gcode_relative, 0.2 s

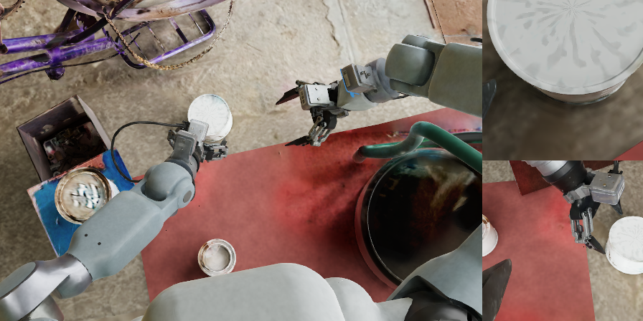R 400 -152 316, 0 72 -70, 100 0 0, 87. L 489 5 49, 55 -30 -78, -48 -88 1, 101. Camera 90 -6 1448, 22 -4 -97, -20 -98 0

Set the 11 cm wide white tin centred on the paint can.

T1 G91 G1 X0.0 Y0.0 Z0.0 A0.0 B0.0 C0.0 S86.3
T2 G91 G1 X6.0 Y-3.2 Z-13.3 A0.0 B0.0 C0.0 S101.3
